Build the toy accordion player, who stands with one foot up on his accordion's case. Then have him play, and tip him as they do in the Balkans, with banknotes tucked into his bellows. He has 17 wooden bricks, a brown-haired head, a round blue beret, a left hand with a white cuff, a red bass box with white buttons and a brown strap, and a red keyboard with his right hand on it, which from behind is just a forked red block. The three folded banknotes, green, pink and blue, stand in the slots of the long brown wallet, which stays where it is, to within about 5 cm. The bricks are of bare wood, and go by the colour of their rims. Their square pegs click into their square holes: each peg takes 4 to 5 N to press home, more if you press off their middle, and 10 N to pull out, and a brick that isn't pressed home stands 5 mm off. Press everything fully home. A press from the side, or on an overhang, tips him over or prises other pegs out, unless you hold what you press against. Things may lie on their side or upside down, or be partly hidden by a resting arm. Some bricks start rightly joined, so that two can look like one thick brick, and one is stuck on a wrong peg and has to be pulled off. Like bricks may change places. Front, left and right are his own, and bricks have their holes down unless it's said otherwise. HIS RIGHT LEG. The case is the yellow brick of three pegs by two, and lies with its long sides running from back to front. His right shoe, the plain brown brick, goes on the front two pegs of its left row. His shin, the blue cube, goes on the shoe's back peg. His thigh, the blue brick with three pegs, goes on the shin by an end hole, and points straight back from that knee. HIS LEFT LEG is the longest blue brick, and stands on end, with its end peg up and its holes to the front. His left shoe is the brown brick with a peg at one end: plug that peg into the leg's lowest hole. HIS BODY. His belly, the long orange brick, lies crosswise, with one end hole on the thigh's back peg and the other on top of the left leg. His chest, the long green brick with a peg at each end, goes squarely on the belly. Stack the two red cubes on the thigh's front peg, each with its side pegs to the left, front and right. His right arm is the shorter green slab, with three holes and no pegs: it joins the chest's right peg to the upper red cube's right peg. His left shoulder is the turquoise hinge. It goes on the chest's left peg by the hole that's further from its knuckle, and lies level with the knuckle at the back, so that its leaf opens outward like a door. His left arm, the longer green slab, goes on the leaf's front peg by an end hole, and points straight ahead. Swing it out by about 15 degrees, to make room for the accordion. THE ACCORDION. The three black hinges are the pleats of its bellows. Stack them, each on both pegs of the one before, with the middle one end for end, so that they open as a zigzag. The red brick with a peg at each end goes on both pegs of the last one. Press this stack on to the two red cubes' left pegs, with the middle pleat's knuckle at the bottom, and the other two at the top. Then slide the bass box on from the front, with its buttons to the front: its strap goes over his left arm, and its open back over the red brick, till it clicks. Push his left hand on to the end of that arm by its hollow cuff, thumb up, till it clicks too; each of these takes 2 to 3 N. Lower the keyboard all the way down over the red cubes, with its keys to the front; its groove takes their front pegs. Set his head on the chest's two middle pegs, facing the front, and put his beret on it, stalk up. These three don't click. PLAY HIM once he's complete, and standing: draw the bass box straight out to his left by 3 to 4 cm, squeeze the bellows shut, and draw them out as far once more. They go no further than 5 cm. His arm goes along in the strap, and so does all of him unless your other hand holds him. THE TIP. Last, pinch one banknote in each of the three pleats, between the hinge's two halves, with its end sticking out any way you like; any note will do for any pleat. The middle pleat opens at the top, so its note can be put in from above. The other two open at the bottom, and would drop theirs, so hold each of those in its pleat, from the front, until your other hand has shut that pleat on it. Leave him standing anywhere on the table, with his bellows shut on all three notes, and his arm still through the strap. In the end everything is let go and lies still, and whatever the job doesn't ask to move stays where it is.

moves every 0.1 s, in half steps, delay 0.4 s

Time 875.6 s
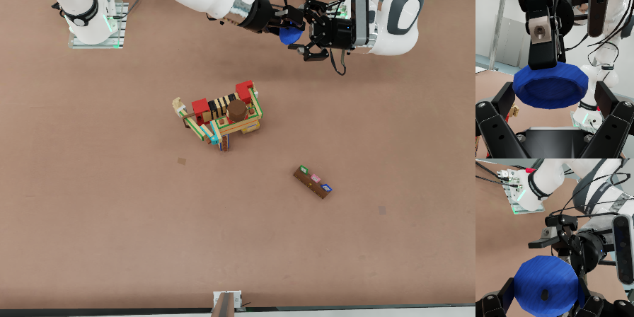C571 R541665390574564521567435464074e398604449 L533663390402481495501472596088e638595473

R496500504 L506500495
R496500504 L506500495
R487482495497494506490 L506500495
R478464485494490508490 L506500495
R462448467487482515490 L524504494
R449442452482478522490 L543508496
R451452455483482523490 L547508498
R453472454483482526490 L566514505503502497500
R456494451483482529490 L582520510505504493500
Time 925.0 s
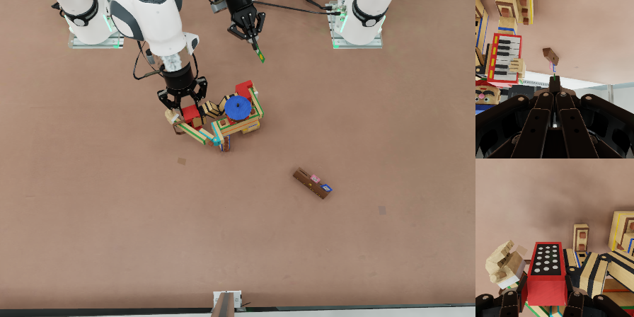C571 R470714357510596475593500536045e386600449 L518710407536559428587505549001e593603460

L398552447484508515499
L412544456485506513499e436556456
L416546452488504514499e440558455
L422542449488504514499
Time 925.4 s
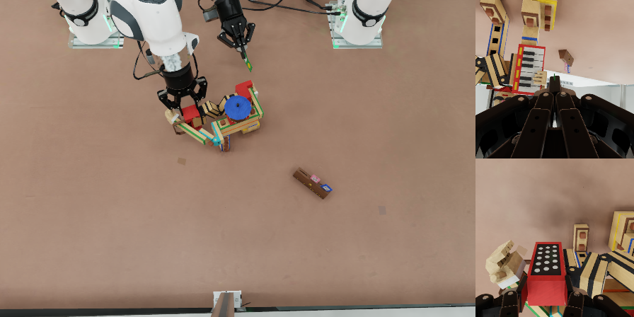C571 R470714358510596476593500536045e386600449 L509716404531555422590511543001e585608456

L426538448488504514499
L439528453491502514499
L449522452492500512499
L456516454495500513499
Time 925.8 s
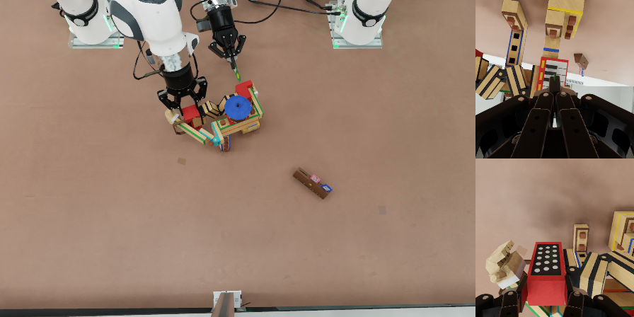C571 R470714358510596476593500536045e386600449 L501723399526552418591515538001e578613452

L460512453495500513499
L463510456495500513499
L465510461495500513499
L468508464497500511499
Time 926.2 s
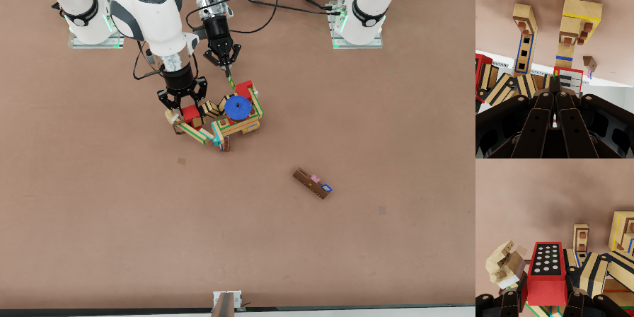C571 R470714358510596476593500536045e386600449 L498727394524549417592516536001e575617450

L471508465497500511499
L472508463497500511499
L474506462497500511499
L475508466497500511499
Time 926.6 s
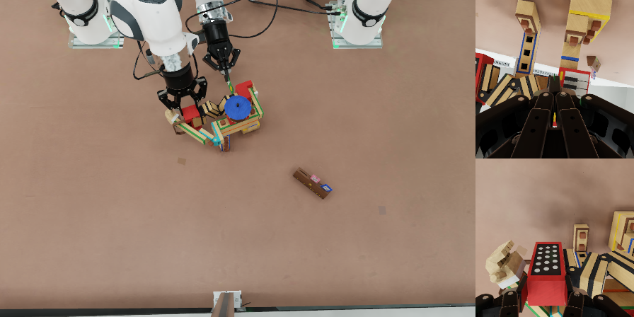C571 R470714358510596476593500536045e386600449 L497727391524549416592517536001e574617449

L473506470497500511499
L473506476498500510499
L471506480498500510499
L471506480498500510499
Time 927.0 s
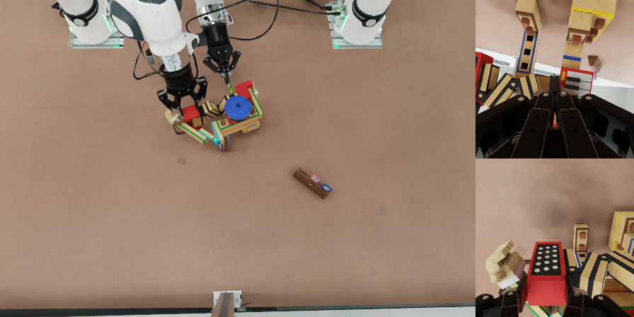C571 R470714358510596476593500536045e386600449 L498727389524549416592518536001e574617448

L471506480498500510499
L471506480498500510499
L471506480498500510499
L475506482498500510499
L481506488498498507499
L489506497
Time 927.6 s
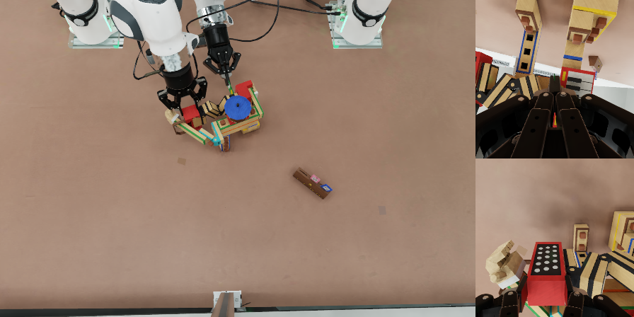C571 R470714358510596476593500536045e386600449 L497727388523549416592518536001e574618447

L491502502
L493500504
L493496504
L494496503
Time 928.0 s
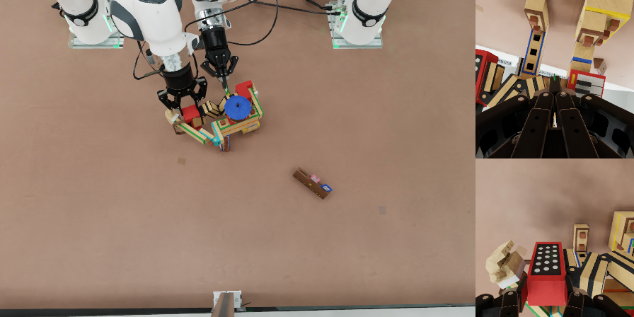C571 R470714358510596476593500536045e386600449 L495728385522549416591522536001e574619446

L496496501
L496496501
L496496501
hold
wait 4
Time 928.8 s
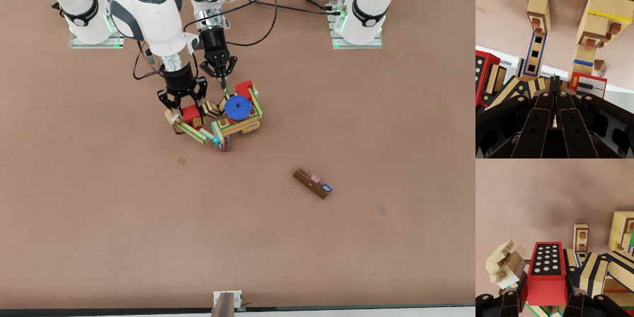C571 R470714358510596476593500536045e386600449 L494728385521549416591522536001e574619446

hold
hold
hold
hold
L502502493
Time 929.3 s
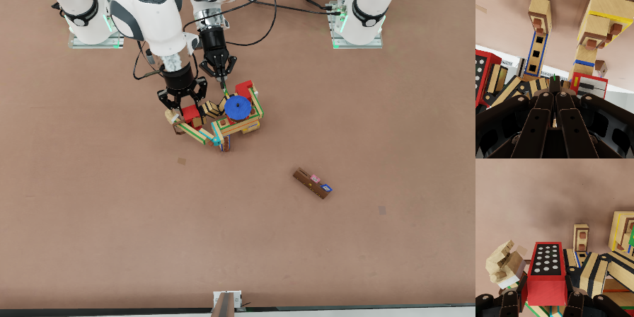C571 R470714358510596476593500536045e386600449 L494728386521549416591523536001e573619446

L502506487501502501499
L507506478
L508506474
L511506471
L510508472
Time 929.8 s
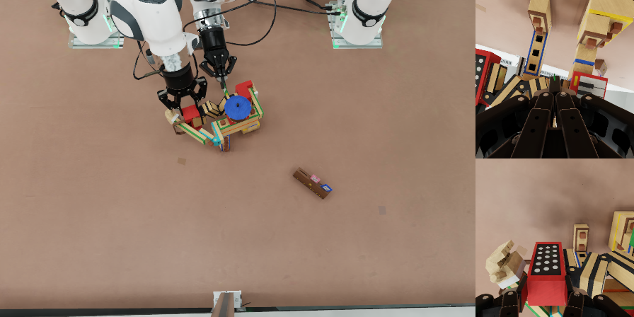C571 R470714358510596476593500536045e386600449 L494728385521549415591523536001e573620445

L509508481
L509508483
L509506486
L511506485503506500499
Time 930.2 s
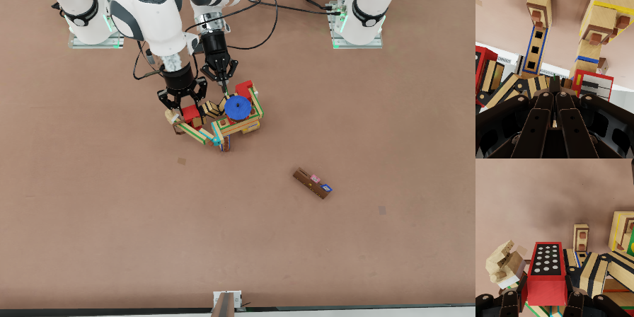C571 R470714358510596476593500536045e386600449 L495728381522548415590523537001e574620444

L509506489504506499499
L511506488504506499499
L512504486503504497499
L513504488503506497499
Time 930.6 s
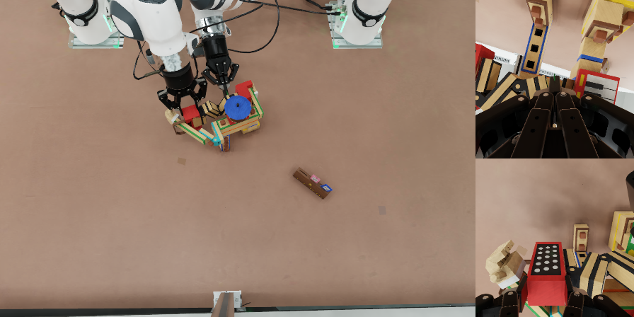C571 R470714358510596476593500536045e386600449 L496728378522548415590524537001e575620443

L512504492503506497499
L509504498503506497499
L507502499503506497499
L506502500503506497499
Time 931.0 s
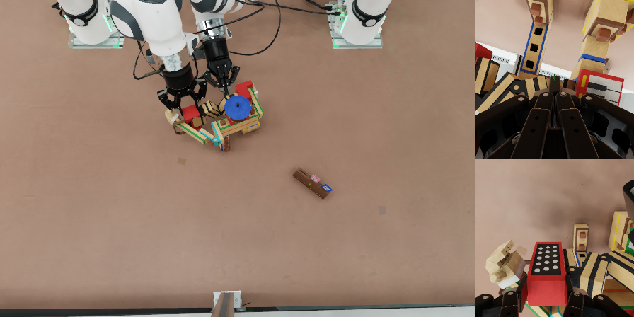C571 R470714358510596476593500536045e386600449 L497728376522548415590524537001e575620442

L506502500503506497499
L506502500504506499499
L506502500503506497499
L506502500503506497499
L506502500503506497499
L506502500503506497499
L506502500503506497499
L507500502503506497499
L507494502
L506490503
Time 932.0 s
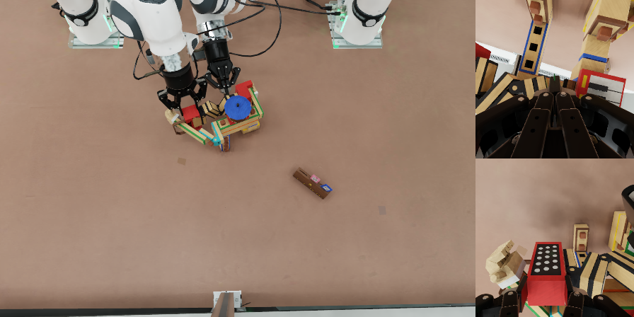C571 R470714358510596476593500536045e386600449 L497729375522549415590524537001e575620442

L504486502
L503484503
L503484503
L504484502
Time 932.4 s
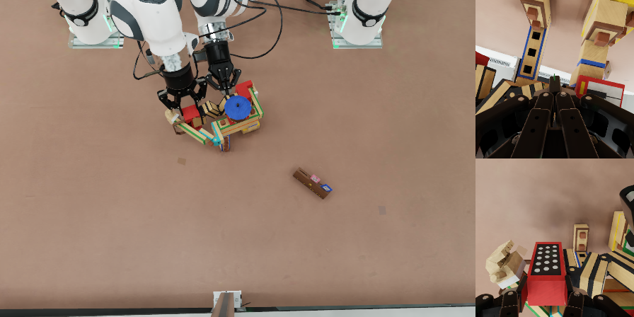C571 R470714358510596476593500536045e386600449 L498731375521550416591522536001e575620442

L504484502
L504486502
L503486503
L503486503
L503486503
L503486503
L504486502
L504486502
L504490502
L503492503
L503496503
L503498503
L503498503
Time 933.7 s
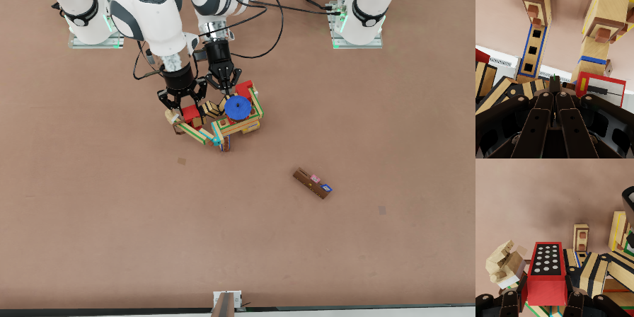C571 R470714358510596476593500536045e386600449 L498729375520550416591522535001e576619442

L501496504
L500496503
L500496503
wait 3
R500504500 L501498501497500497499
R501506499500500503490 L501498501496500496499
R503508500 L503498500492498494499
R503508500 L506496500490496492499
R506508500498500504490 L504496499488496489499
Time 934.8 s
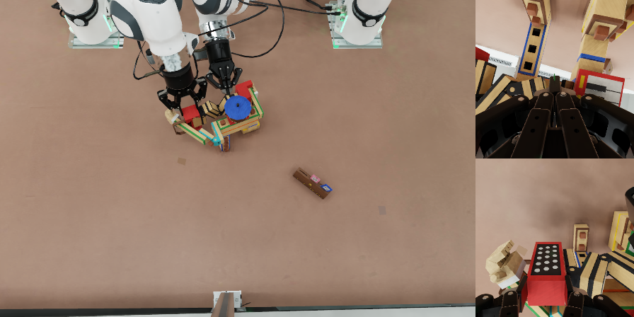C571 R470714358510596476593500536045e386600449 L498729375520550416591522535001e576618442

R506508500 L503500500489496488499
R507510502 L501504499489496488499
R508510500498502504490 L500508497489494488499
R508510500497504506490 L502508496488494487499
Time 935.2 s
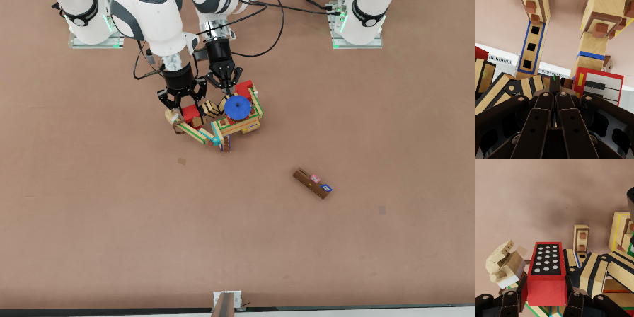C571 R470714358509597475593500537045e386600449 L499728376521547414592521534001e576619443

R508512500497504506490 L500508494488492487499
R508512500498504504490 L499508496486492488499
R508512500 L497508494486492488499
R508512500498502504490 L497510494486492488499
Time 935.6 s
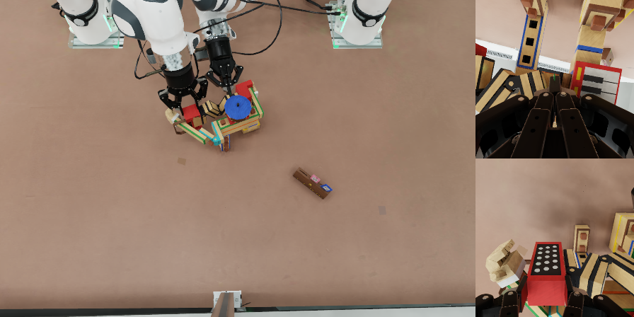C571 R470714358508596475593502537045e387600449 L499727376523543412593518533001e574619444

R508510500498502504490 L497510494488492487499
R511510501497504506490 L497510494488492487499
R511510501498504504490 L497512494488492487499
R513510502498504504490 L497512494488492487499
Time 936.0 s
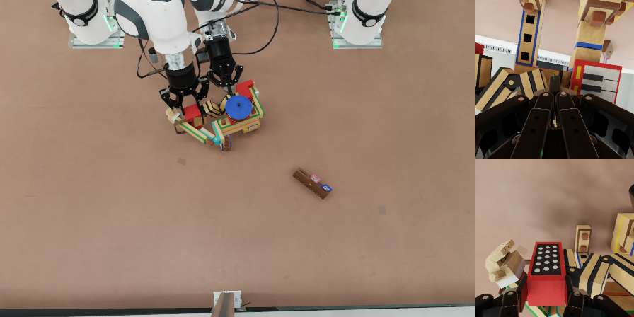C571 R471715358507596474593503537045e387600449 L500727376526537411593516533001e572621445

R513510502 L497514494488494487499
R513510502498502504490 L496514496486494488499
R515510502 L496516496486494488499
R515510502497502506490 L496516496486492488499
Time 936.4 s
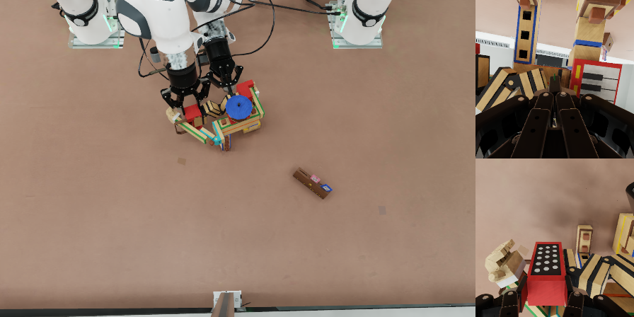C571 R471715358505596474593505537045e388600449 L500727376528532409593512534001e569624445

R517510504497502506490 L496516496488492487499
R517510504 L497516497492494488499
R517510504 L496516498495494491499
R517510504 L496514498498494491499
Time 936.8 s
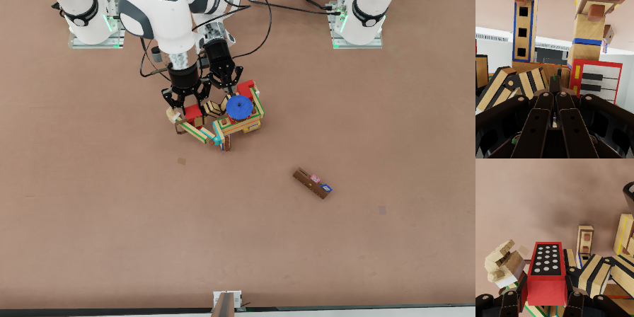C571 R471715358503596473593507537045e389601449 L501727376530526408594510533001e567626446

R517508504497502503490 L497512497498494491499
R517508504 L497512497498494491499
R517506504497502503490 L497512500499494493499
R515504502 L497512500500494492499
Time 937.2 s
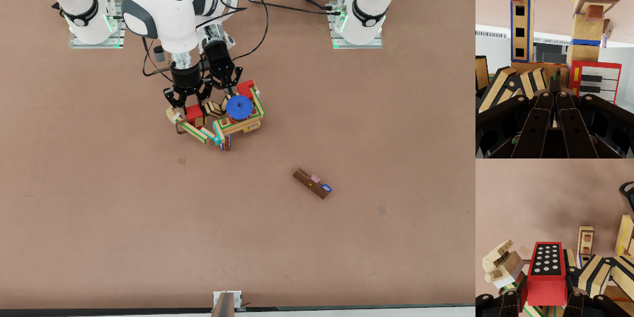C571 R472716359502596473593509537045e390601449 L501728376531523408594507534001e565628446

R515504502497502503490 L497512500500494492499
R515504502 L499512501500494492499
R518504502 L499512501500494492499
R518504502497502503490 L499512501500494492499
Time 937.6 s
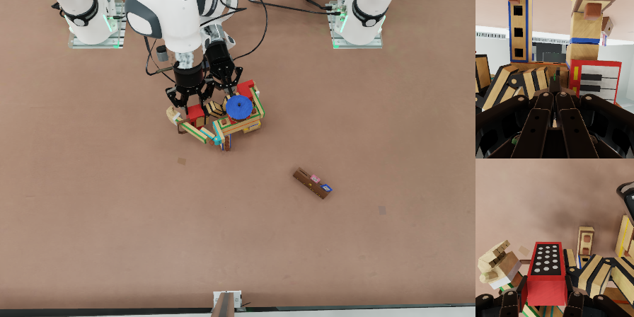C571 R473716359500596472593511536045e391601449 L501727375532522408594504533001e565629446

R518502502 L500512503500494492499
R517502504 L500512503499494493499
R515500502 L499512501500494494499
R514500501 L499514501499492496499
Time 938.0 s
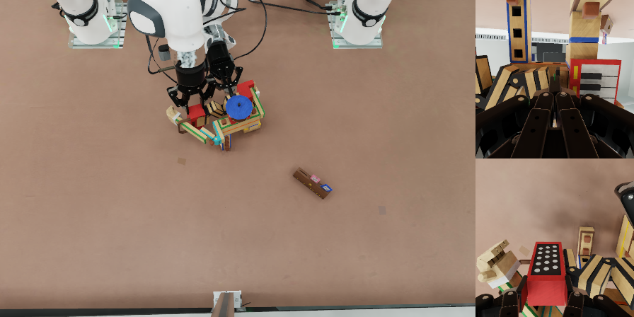C571 R474716360498596471592512536045e392602449 L501727375532522408594501533001e565629446

R514500501 L499514501499492496499
R514500501 L497514503499492496499
R511502501 L497514503499492496499
R511502501 L497514503500494497499
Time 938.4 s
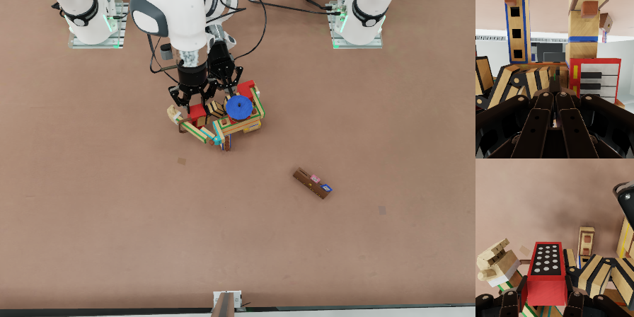C571 R474716360497596471592514536045e393602449 L501727375532522408594500533001e565629446

R511502501 L497514503500494497499
R511502501 L497514503500494497499
R511502501 L497514503500494497499
R510500499 L497514503500494497499
R507500499 L497514503500494497499
R504498499 L496514504500494497499
L496514504
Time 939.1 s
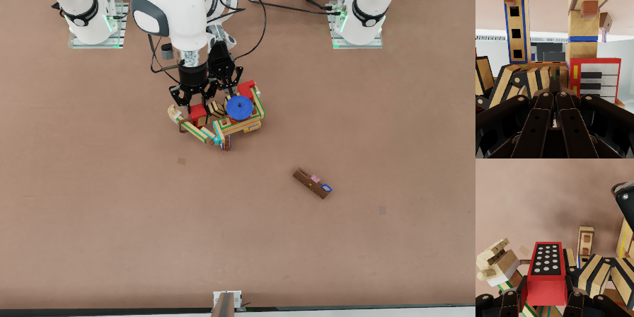C571 R475717360497596471593514535045e393602449 L501727375532522408594500533001e565629446

L496512504
L497508506
L497504506
L497500506
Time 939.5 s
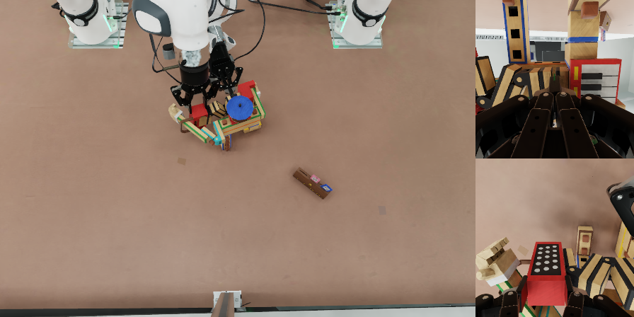C571 R475717360497596471593514535045e393602449 L502728375534520408594499534001e564630446

L498500504
L498500504
L498500504
L498500504501498501514
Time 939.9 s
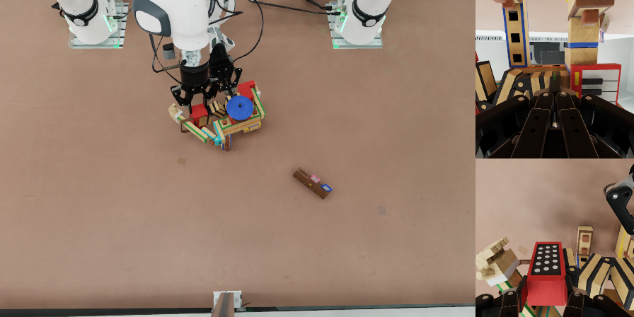C571 R475717360497596471593514535045e393602449 L501729375535520409594498535001e563631445

L498500504501498501511
L498500504500500500511
hold
L504502502
L504502502
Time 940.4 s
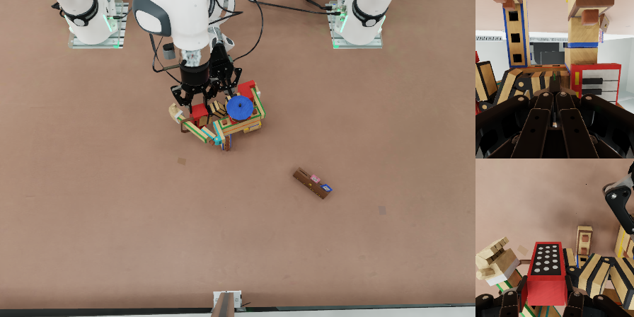C571 R476717360497596471593514535045e393602449 L501729375535521409594499535013e563631445

L504500502
L504500502
L504498502
hold
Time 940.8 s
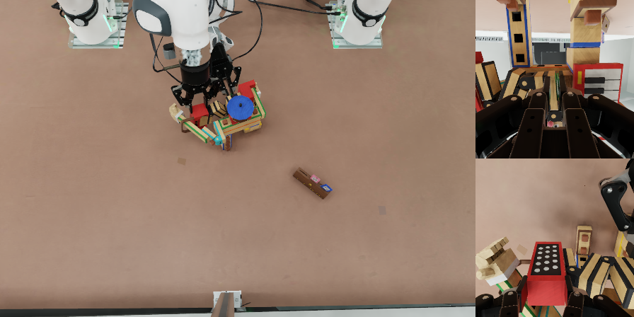C571 R476716360498595470593513535045e393602449 L501729375535521409594498535012e563632446

L495498521
L488498540
L492488566501496504500
L501478585500492508500
L508474577500492508500
L542454573499486520500
L576434569499480528500
L609414561498474537518
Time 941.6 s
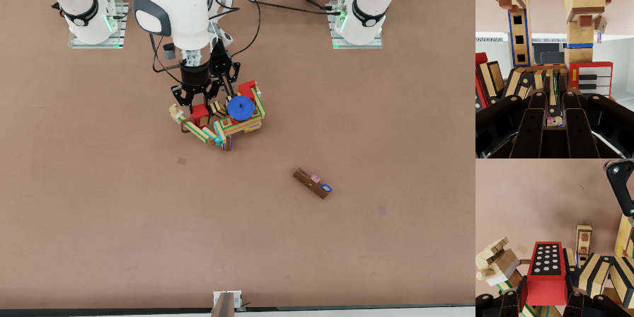C571 R476716360498595470593513535045e393602449 L499729383536522409593498536012e562631448

L632398556498472542518
L610418532496482534518
L607428519494482532506
L604446514496482534500
